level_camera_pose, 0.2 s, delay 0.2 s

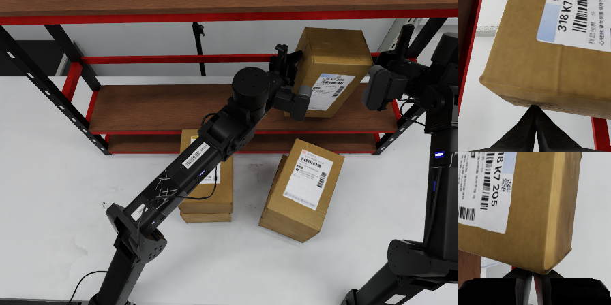R 284 452 448, -39 40 83, 0 -90 44, 0. L 134 436 446, 62 -4 78, 2 100 3, 0. Camera 795, -3 89 45, 100 3 0
R571613362461540583500410544000 L533609362562496578502600503000

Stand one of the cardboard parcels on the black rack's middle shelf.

R565610360451536579499409541000 L539609357571496570503600503000
